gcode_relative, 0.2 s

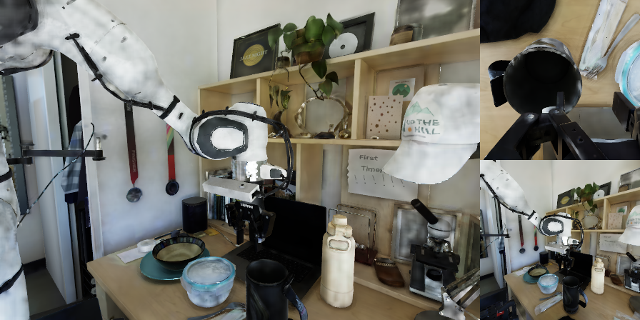R 478 -153 233, 0 0 -100, -18 98 0, 54. Camera 95 -565 515, 65 75 -12, 76 -65 0

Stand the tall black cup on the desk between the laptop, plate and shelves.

G91 G1 X0.8 Y-0.2 Z-8.8 A0.0 B0.0 C0.0 S54.0
